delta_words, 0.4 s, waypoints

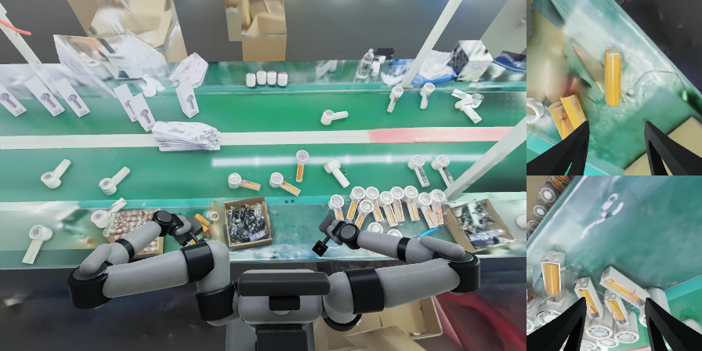R 283 1078 378, 22 95 23, -74 1 67, 49. L -273 1090 359, 0 100 -1, -72 -1 -69, 46. Camera 1196, 0 86 51, 100 -1 0

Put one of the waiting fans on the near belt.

R right 64 up 2 near 13 tipaway 3 cw 7 tipright 2 open 2 L right 0 open 1
